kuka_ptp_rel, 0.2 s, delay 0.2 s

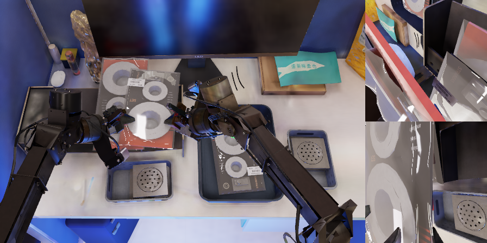R joints 24 108 104 -40 -26 54, 436 -15 245, 37 67 -64, -14 -64 -76, 27. L joints -11 104 98 -38 33 144, 455 95 248, 42 -70 -58, 6 66 -75, 32. Camera -7 3 1005, 51 -5 -86, -11 -99 0

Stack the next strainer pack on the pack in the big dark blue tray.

R: PTP_REL {A1 -3.31, A2 -2.18, A3 -5.25, A4 1.14, A5 -3.11, A6 -3.07}
R: GRIP(21.1)
L: PTP_REL {A1 -3.59, A2 0.52, A3 -2.07, A4 3.35, A5 -3.35, A6 -3.21}
L: GRIP(25.6)
